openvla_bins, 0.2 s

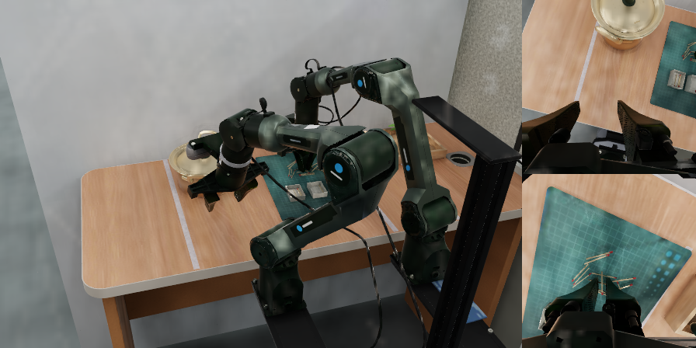R 112 -21 1356, 0 84 54, 81 -32 50, 10. L -76 52 1068, -20 59 78, 85 -28 44, 60. Camera 734, 0 -84 -54

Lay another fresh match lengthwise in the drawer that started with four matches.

128 128 129 127 128 129 0 128 128 128 128 128 128 154
